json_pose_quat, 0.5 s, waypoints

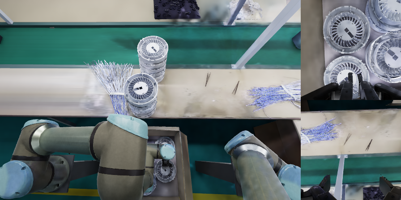R 368 -526 513, 45 1 -89, 4 100 3, 88. L 100 -80 -198, -1 0 -100, 1 100 0, 10. Camera 77 -3 867, 36 2 -93, 1 -100 -1
{"right": {"position": [0.368, -0.526, 0.513], "rotation": [0.233, 0.022, 0.972, 0.010], "gripper": 0.088}, "left": {"position": [0.100, -0.080, -0.198], "rotation": [0.003, -0.004, -1.000, 0.000], "gripper": 0.010}}

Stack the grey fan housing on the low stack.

{"left": {"position": [0.068, -0.027, -0.284], "rotation": [0.000, -0.016, -1.000, -0.002]}}
